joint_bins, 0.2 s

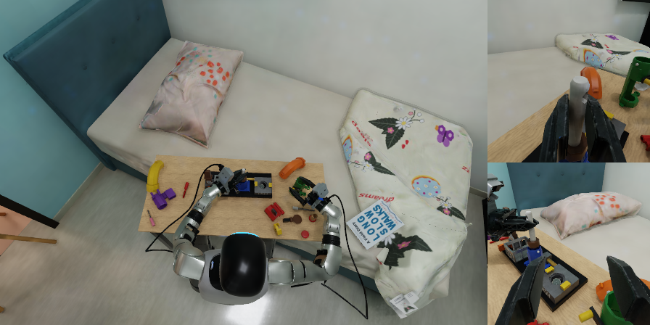R joints -16 -73 0 13 65 4 57, 333 -214 289, 67 75 0, 75 -67 0, 60. L joints -36 18 -24 18 -33 -4 -23, 392 -7 246, 65 -76 3, -76 -65 -1, 14. Camera -105 -14 1226, 48 1 -87, 6 -100 2

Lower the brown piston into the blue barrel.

128 128 128 128 128 128 128 194 127 128 128 132 128 125 125 0
